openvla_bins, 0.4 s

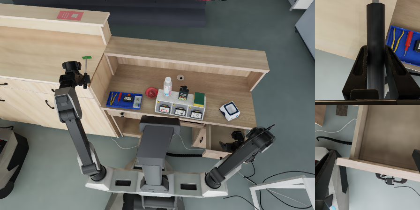R 433 228 1017, -9 -19 98, 100 -1 9, 95. L -452 -153 1044, -8 -15 99, 99 -13 6, 20. Camera 1104, -1 -51 -86

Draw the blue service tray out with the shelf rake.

100 110 115 130 120 127 232 105 120 142 125 122 116 0
